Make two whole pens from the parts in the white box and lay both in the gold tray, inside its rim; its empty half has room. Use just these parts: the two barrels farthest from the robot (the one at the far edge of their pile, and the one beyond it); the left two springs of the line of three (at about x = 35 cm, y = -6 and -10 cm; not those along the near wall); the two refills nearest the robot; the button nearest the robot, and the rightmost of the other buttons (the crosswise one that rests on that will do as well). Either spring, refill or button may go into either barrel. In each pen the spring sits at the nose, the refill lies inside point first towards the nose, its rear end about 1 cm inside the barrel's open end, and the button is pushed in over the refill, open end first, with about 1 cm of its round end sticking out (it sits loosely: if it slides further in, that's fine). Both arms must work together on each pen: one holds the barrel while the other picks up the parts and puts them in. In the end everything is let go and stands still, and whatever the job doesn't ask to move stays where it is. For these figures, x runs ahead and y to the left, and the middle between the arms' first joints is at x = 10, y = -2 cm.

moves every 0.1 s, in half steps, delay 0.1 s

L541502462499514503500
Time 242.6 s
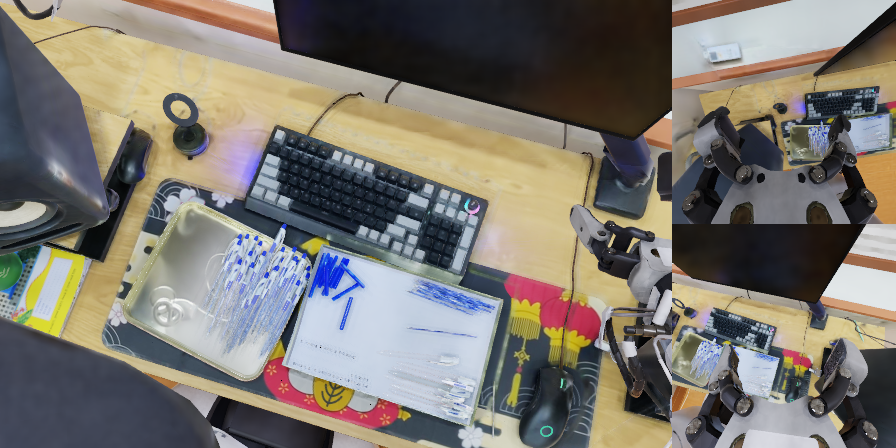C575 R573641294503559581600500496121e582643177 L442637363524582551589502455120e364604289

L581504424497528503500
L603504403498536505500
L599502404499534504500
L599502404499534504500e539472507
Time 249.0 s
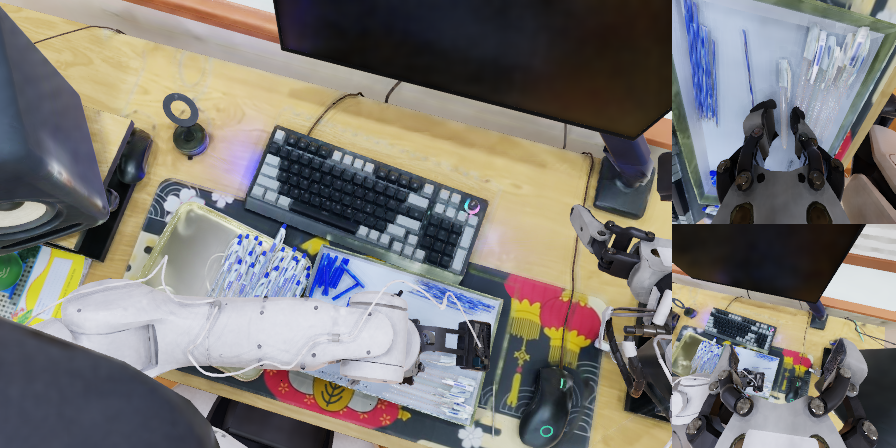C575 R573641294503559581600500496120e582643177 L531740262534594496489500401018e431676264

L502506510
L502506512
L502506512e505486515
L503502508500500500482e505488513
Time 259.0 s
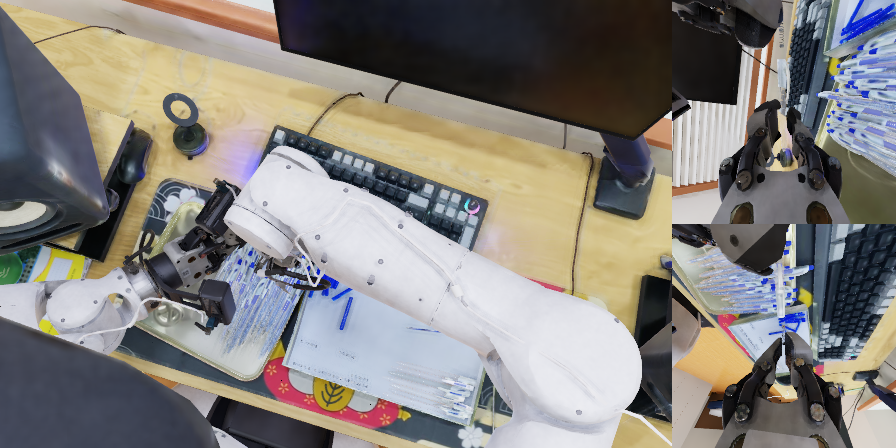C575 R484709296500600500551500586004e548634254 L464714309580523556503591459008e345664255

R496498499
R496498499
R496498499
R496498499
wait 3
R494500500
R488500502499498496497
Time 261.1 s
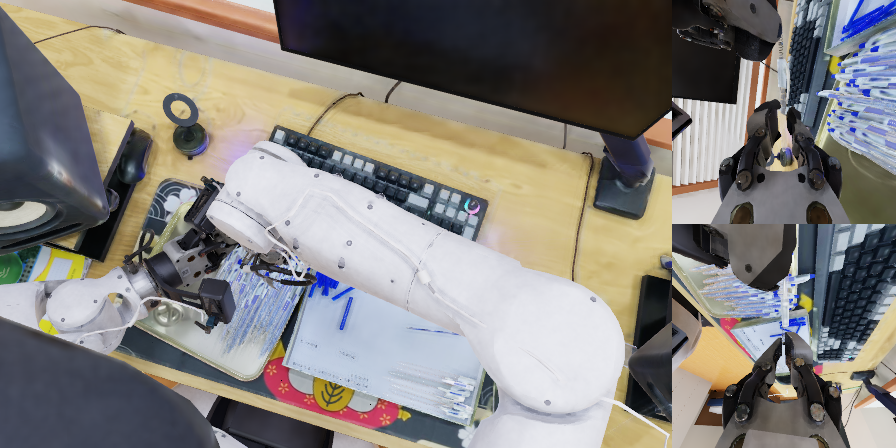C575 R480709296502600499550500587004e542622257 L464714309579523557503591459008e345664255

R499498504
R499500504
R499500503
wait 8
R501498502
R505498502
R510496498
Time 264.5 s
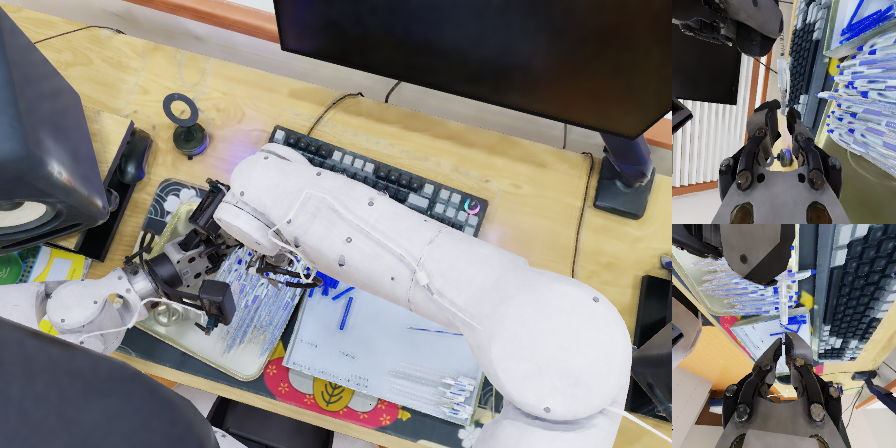C575 R481709296501600499550500587004e541616257 L464714309580523556503591459008e345664255

R495500504
R492500503
R492500503
R492502503
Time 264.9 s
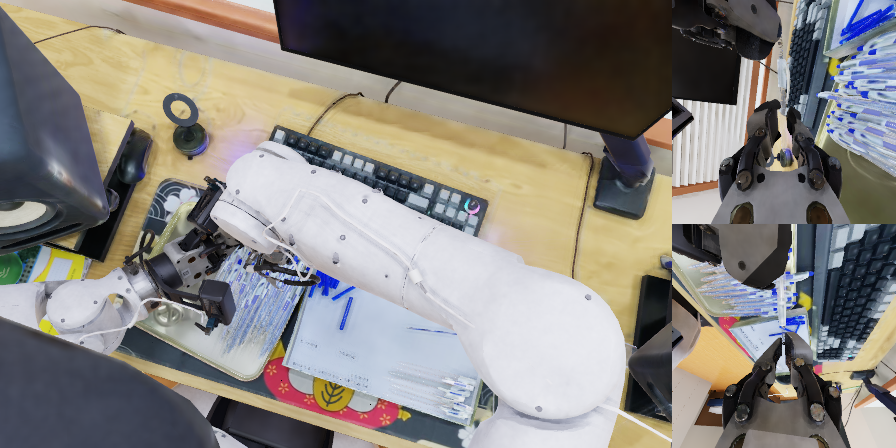C575 R481709297502600499550500587004e540615257 L464714309580523556503591459008e345664255

R492502503
R494502500e492488501
R496500499e494488500
hold
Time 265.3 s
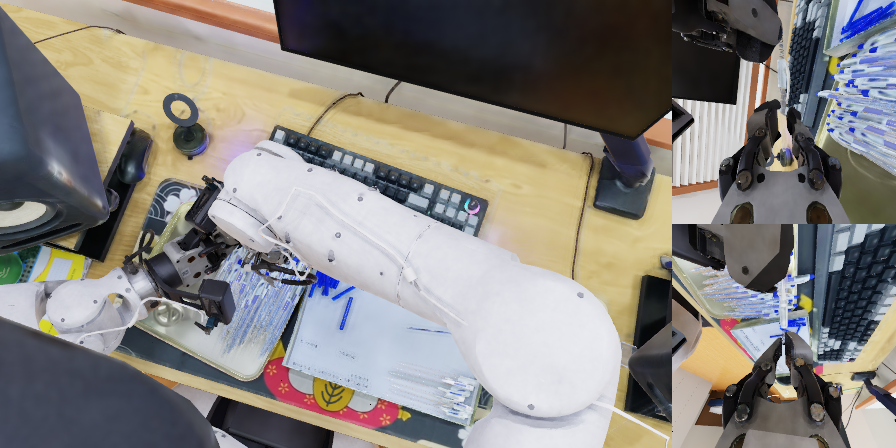C575 R480709297501600499550500587004e539615257 L464714309579523556503591459008e345664255

hold
hold
R500500500
R501502502501498502497
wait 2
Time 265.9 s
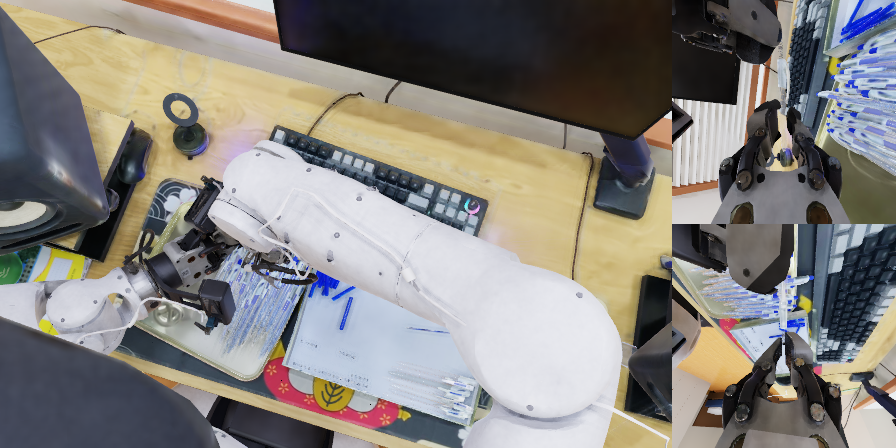C575 R480709297501600499549500587004e538614257 L464714309580523556503591459008e345664255

hold
R500502500
R496502501
R497502503
R497502503
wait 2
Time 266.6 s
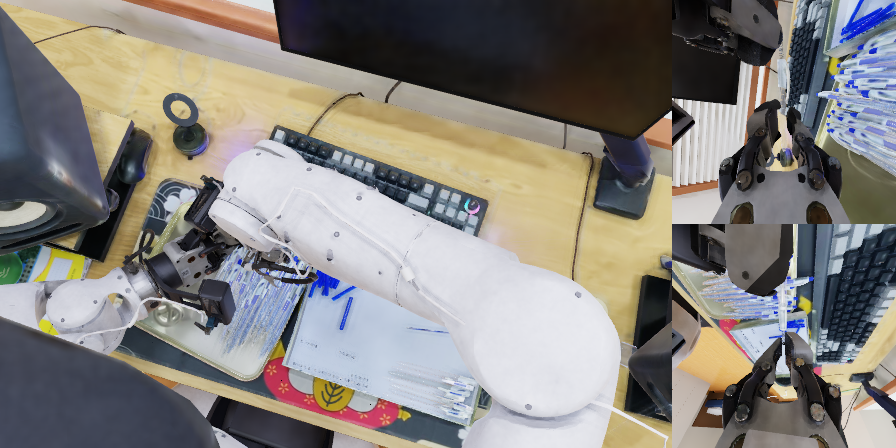C575 R480710297501600499549500587004e538615257 L464714309580523556503591459008e345664255

hold
R492502503
R487504505
R489502504500500500514
R494500502500500500506
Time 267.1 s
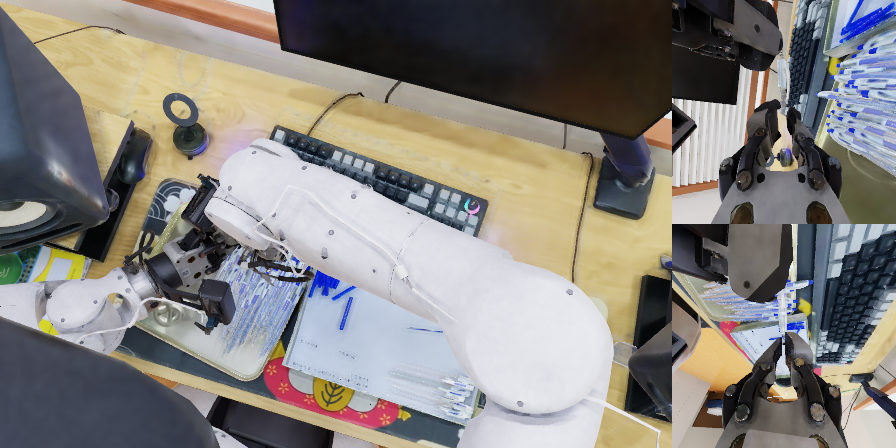C575 R478710298501600500549500587005e537615258 L464714309580523556503591459008e345664255

hold
hold
hold
hold
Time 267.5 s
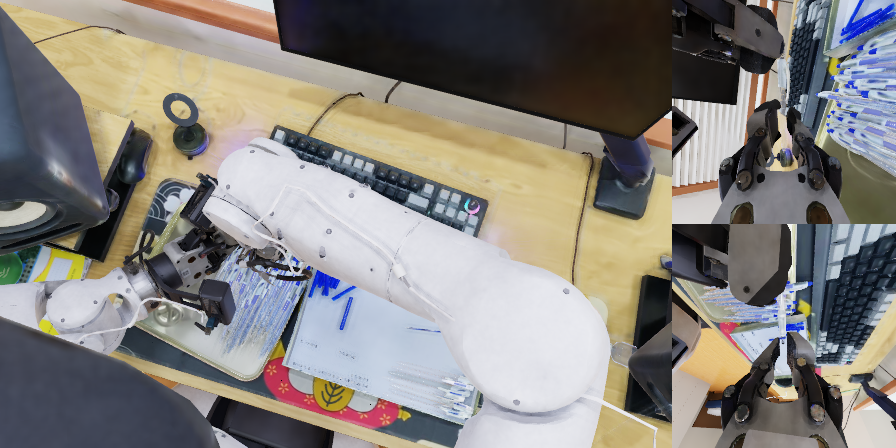C575 R478710298501600500549500587009e538615257 L464714309580523556503591459008e345664255

hold
R540480477
R581460453
R608468452501496504500
R611490453502492506500
R615518454503486509500 L500500500491500482492
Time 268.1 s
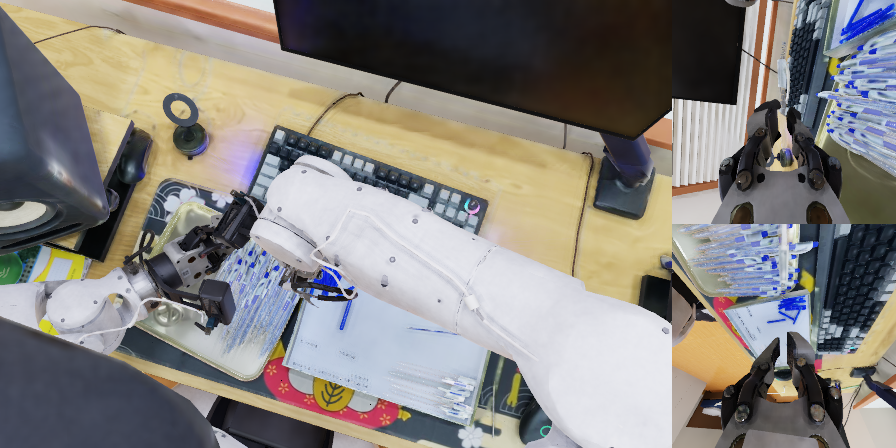C575 R493705290499600500546501589009e552611249 L464714309580523556503591459008e345664255

R614536456505482513500e608532405 L500500500481500466492
R618544455503482514500e603546397 L494508502476498464492
R613548453502482516500 L496506501476498464492
R611548453502484516500 L496506501478500463492
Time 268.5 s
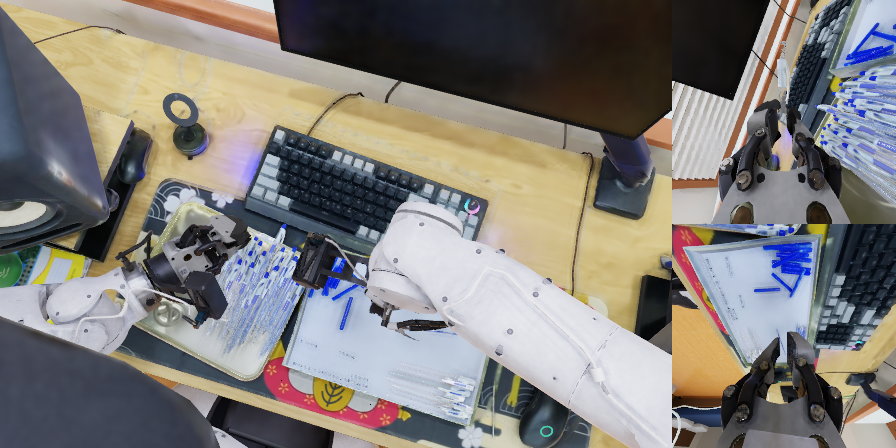C575 R517712282490599503532500595009e572615230 L465713308584510554524581447008e346666254

R613548453503484514500 L496506501477500461492
R614552452503484514500 L495506504477498461492
R617554453502484516500e533552397 L496506501478498463492
R585572465502490512500e515550441 L496508501486498480492
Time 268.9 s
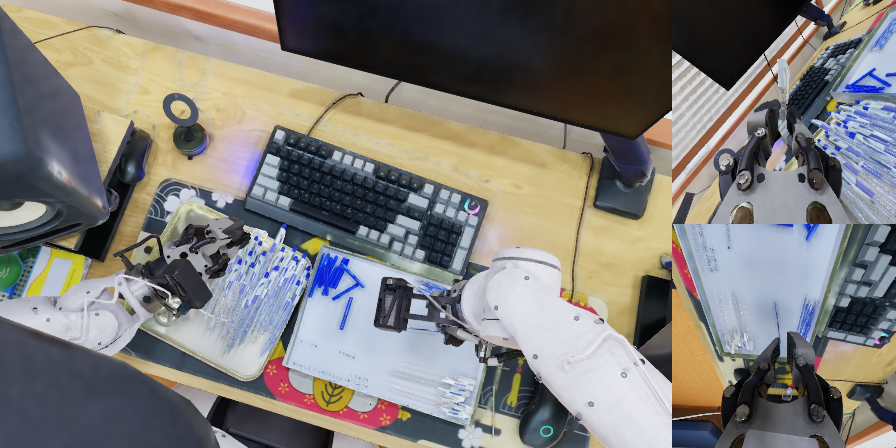C575 R539721274479598503516500599009e582623210 L465713309585494553545561435008e349671251

R550590480500498506500 L498508501494500496492
R516558486 L498504501
R507522489
L498502501
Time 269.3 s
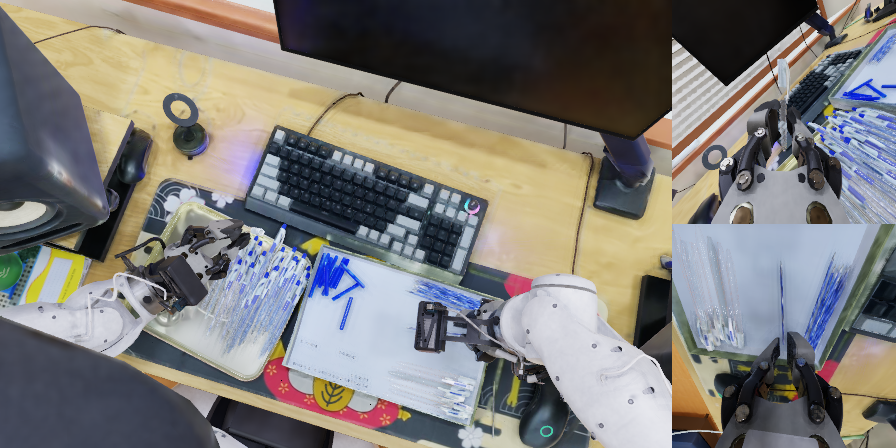C575 R549734270475597503513500599009e584630205 L464713308584491553549555432008e351673250

L498502501
L498502501
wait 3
R501516497
R503532497
R501532497
R499526498
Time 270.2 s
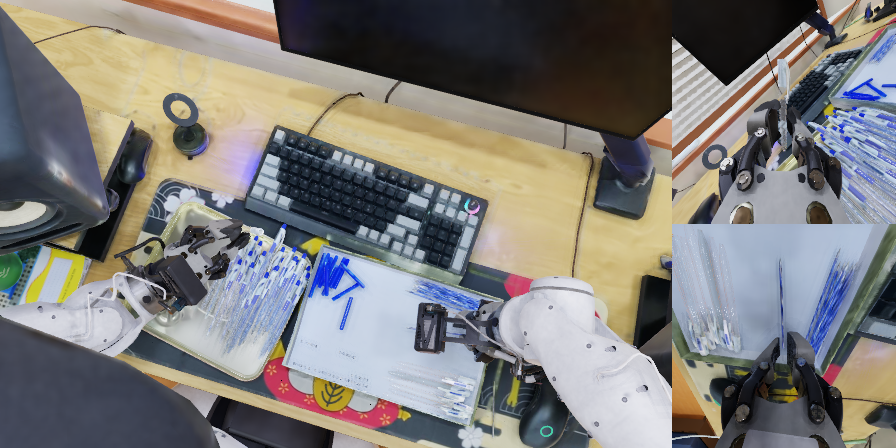C575 R549737270475597503513500599009e584631206 L464713308584491553549555432008e351673250

R500516500
R499512498
R500508500e498488513
R500506500e497486514
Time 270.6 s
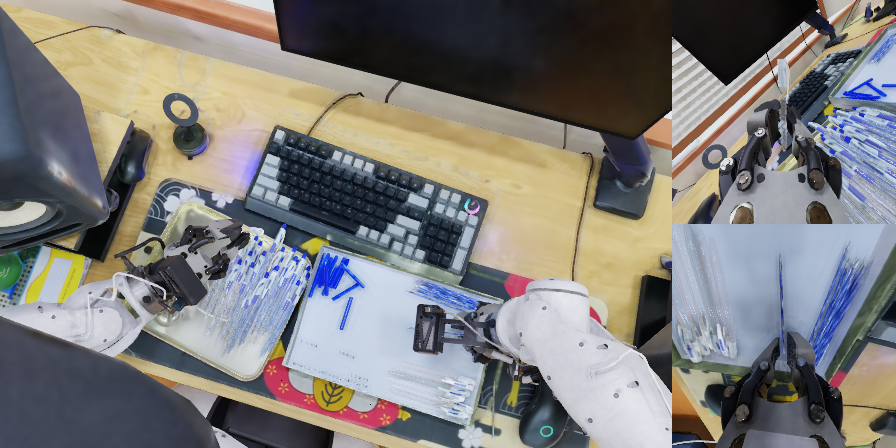C575 R549740270475597503513500599009e583632208 L464713309584491553549555432008e351673250

R500500500
R500500500
R499490498
R499490498
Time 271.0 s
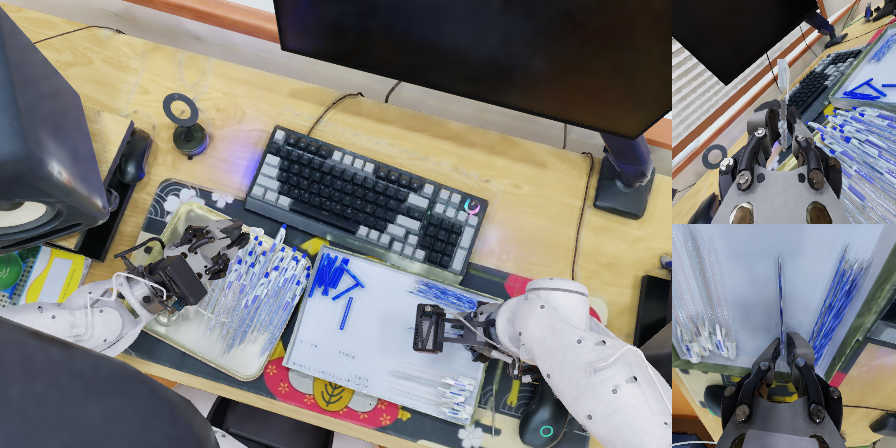C575 R549740270475597503513501599008e583630209 L464713309584491553549555432008e351673250

R501494502
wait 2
R502502499
R502504499
R502504499
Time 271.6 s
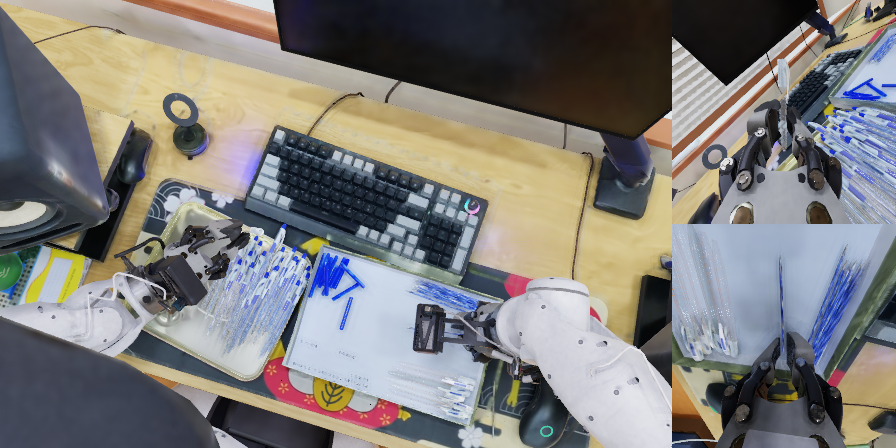C575 R549740270475597503513500599008e583630209 L464713309584491553549555432008e351673250

R502504499
hold
hold
hold
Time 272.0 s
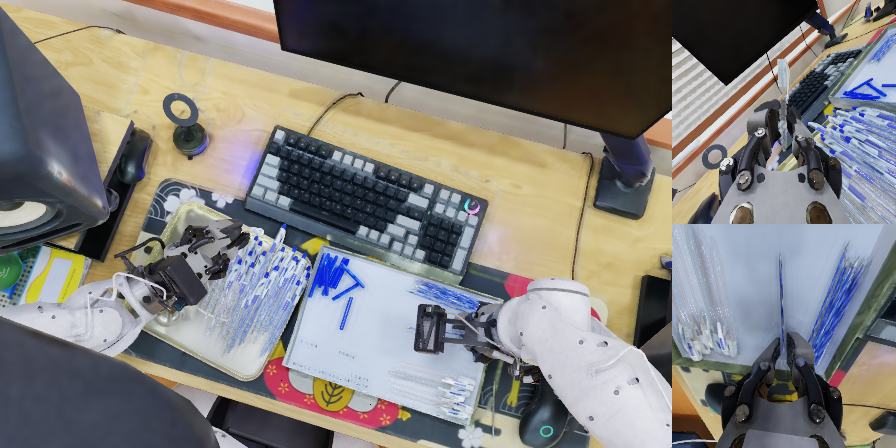C575 R549740270475597503513501599008e583630209 L464713309584491553549555432008e351673250

hold
hold
R500502500
R500502500501500502492
R500502500501500502492
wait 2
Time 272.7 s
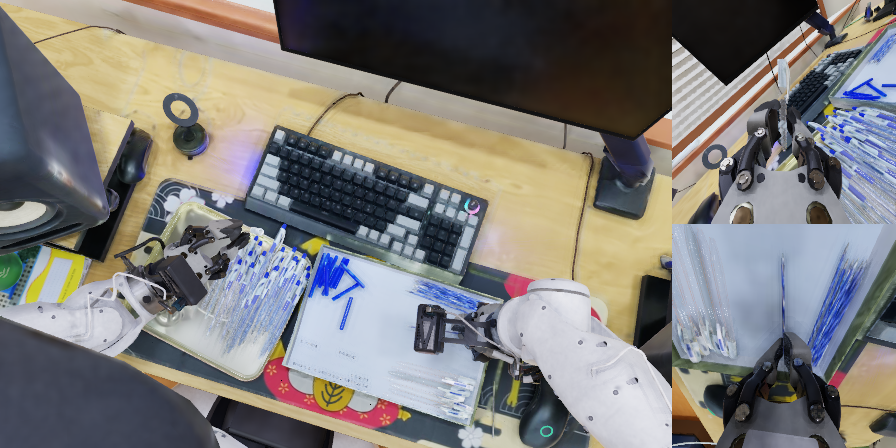C575 R549740270474597503513500599000e583630209 L464713309584491553549555432008e351673250

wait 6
R499500498500500500514
R499500498500500500510
R501500497500500500507
hold
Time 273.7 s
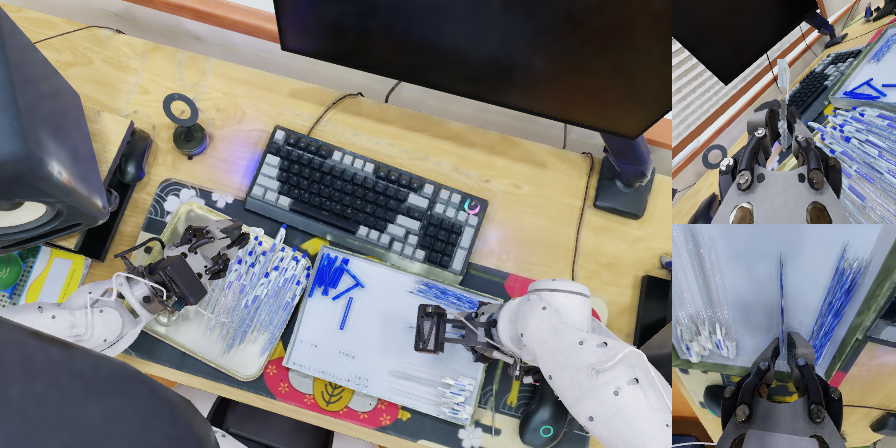C575 R549740270474597503513500599009e583630209 L464713309584491553549555432008e351673250

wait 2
R498500501
R499502503
hold
R501502502
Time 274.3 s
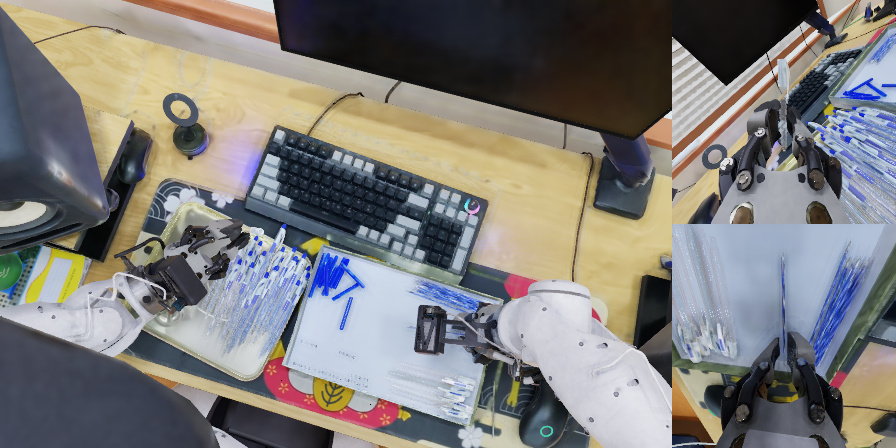C575 R549740269474596503513500599009e583630209 L464713309584491553549555432008e351673250

R500504500
R500504500e497488514
R500504500499500498490e497488514
R500504500499500498490
R500500500500500500500
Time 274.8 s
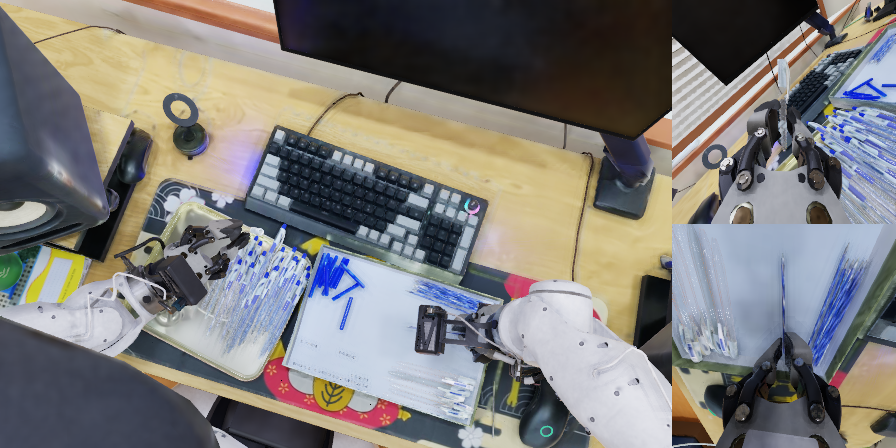C575 R549740270473596503513500599001e583629209 L464713309584491553549555432008e351673250

R500500500
hold
hold
hold
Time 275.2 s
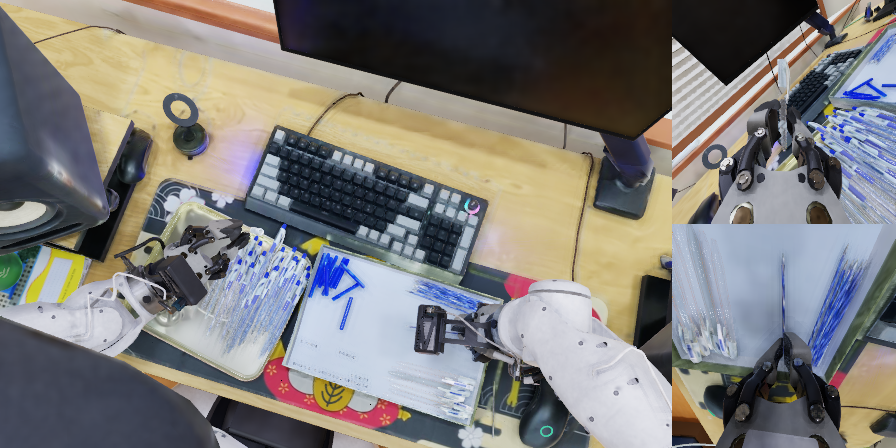C575 R549740270473596504513500599000e583629209 L464713309584491553549555432008e351673250

R492500501
R484500502499500498500
R477500502
R475498503499498498500
R484500502
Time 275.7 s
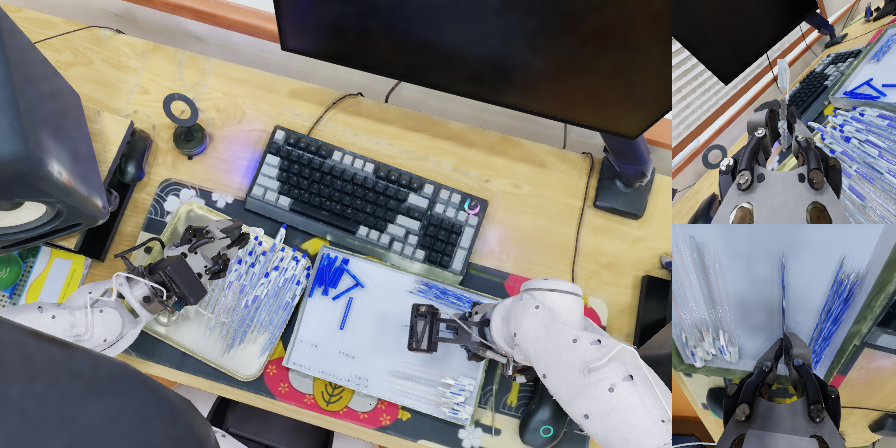C575 R547740270475597503513500599000e583629210 L464713309584491553549555432008e351673250

R490500502
hold
hold
R498498501500500500514 L500502500511500517492
R498500501500500500510 L500502500521500535492
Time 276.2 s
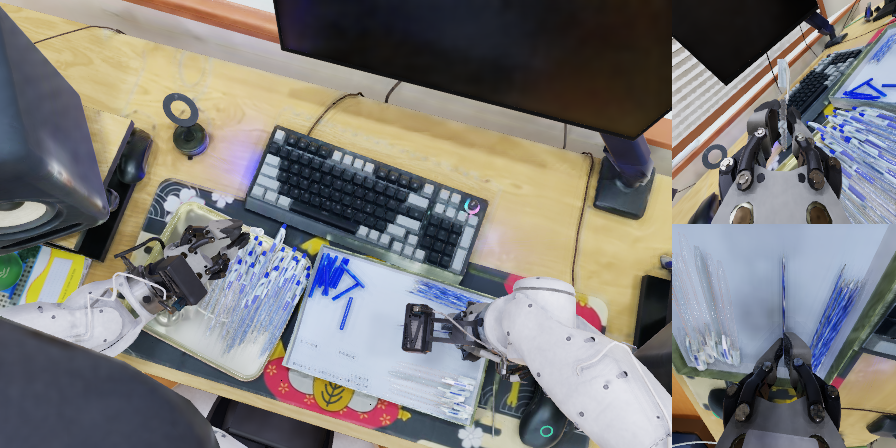C575 R545740270475597503513500599001e583629211 L464714309584493553547558433008e350672250

R516498498500500500507 L503494501524500538492
R533496498 L504492499524500536492
R530498500 L503492497522502537492
R513502502 L503492497522502537492
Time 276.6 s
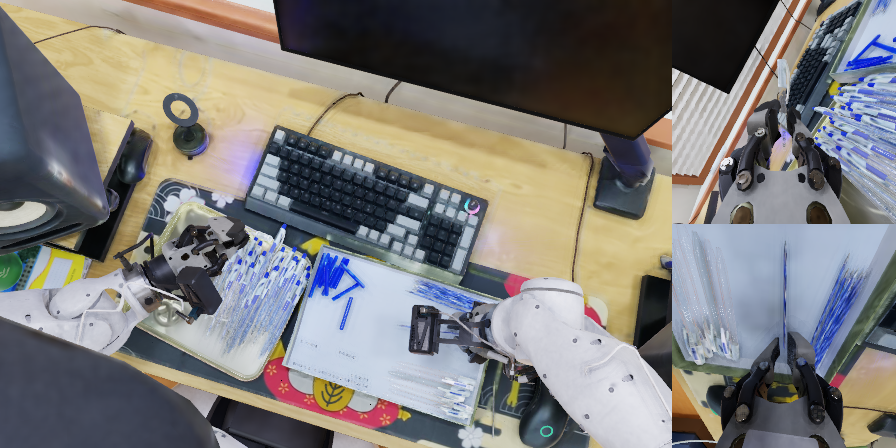C575 R548740270475597503512501599010e583629210 L464715309584509554527579445008e347667254

R504502499e497488510 L504492499524502536492
R504502499e498486511 L504494499522502537492
R504500501499500498490 L504492499512500521492
R503500501500500500490 L506490498
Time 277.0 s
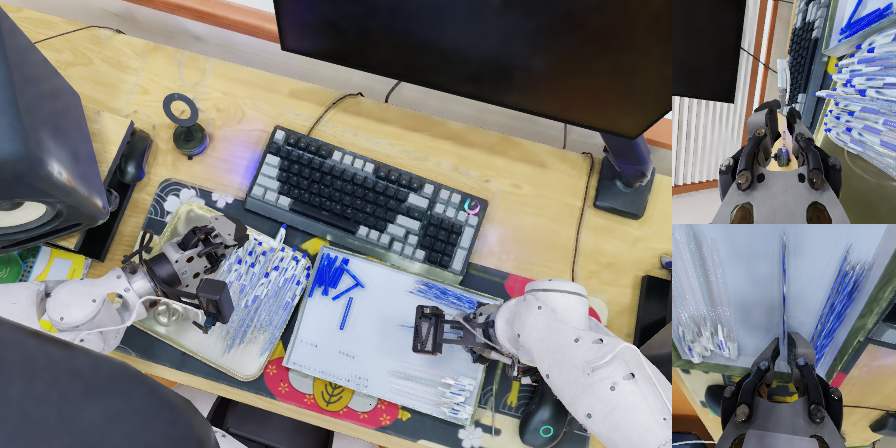C575 R549741269475597503513501599006e583628211 L464715309580522556504591458008e345663256

L503496497
R503498501
hold
hold
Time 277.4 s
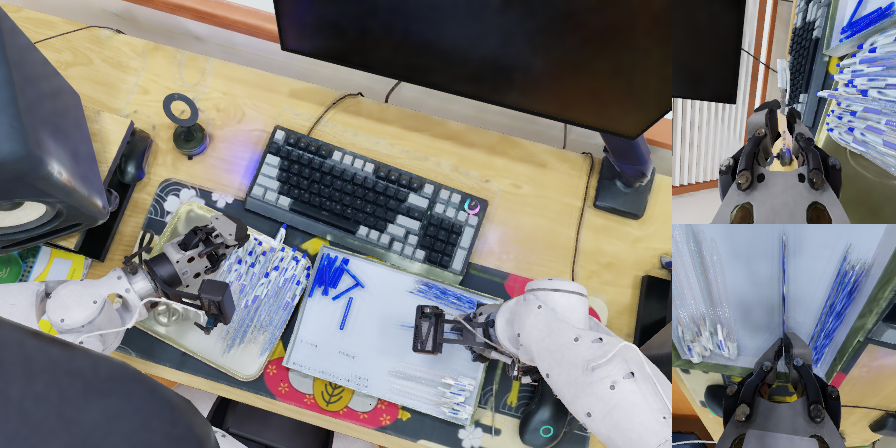C575 R549740270475597503513500599001e583627211 L464714309579523556503591458008e345663257

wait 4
R496460501
R491420503
R458406520501510491499
R428414530499520485499
R403420531496520484499
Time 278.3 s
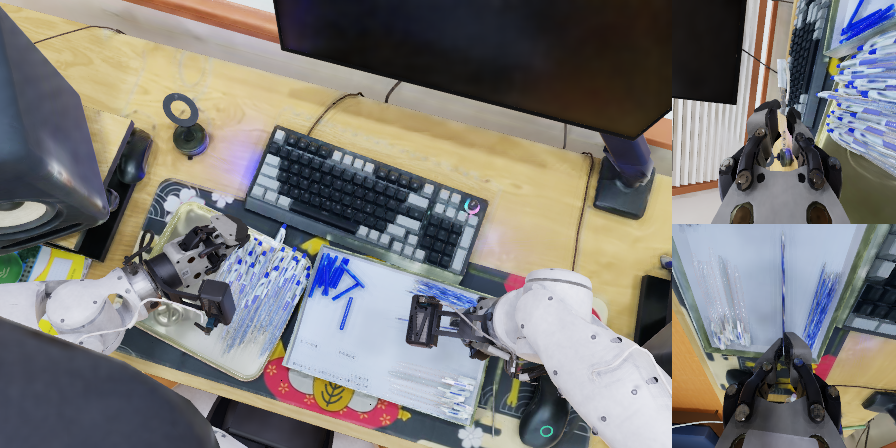C575 R544727271479598503520502598001e582621210 L464714309580523556504591458008e345663257

R399424533496520482499
R394426530495520481499
R395426532495520481499e445466588
R393428533496518482499e437476589
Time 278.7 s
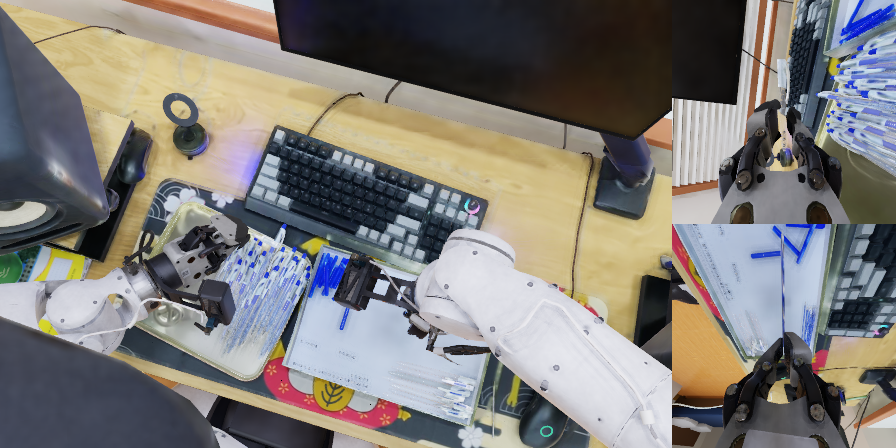C575 R524712277492600501538502592001e574611225 L464714309580523556504591458008e345663257

R390434532496520484499
R408464534498512488499
R425490534
R454504521
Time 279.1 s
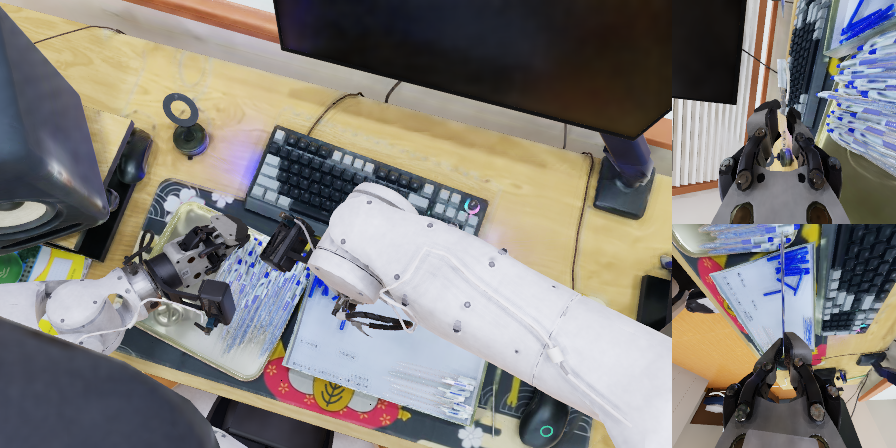C575 R505701283502600499549500587001e562607240 L464714309580523556504591458008e345663257

R474506510
R489504504
R494502500
hold
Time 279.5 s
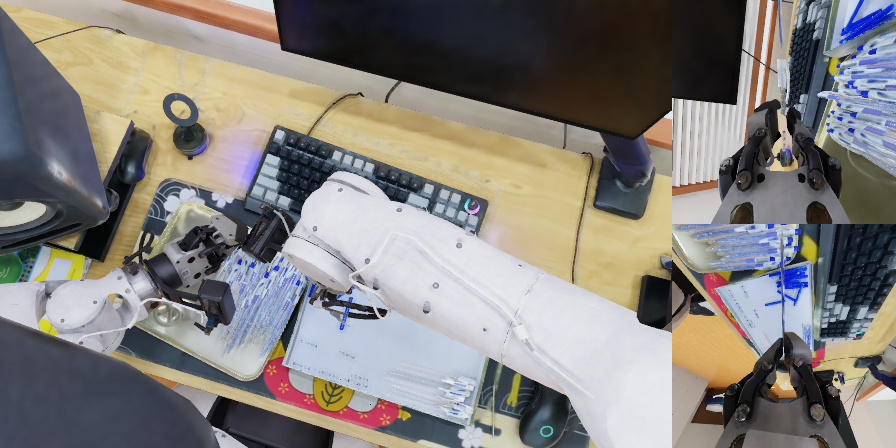C575 R501702286502600499549500587001e557608245 L464714309580523556504591458008e345663257

hold
R491502503
R486502507497500499499
R486502507
R487504505
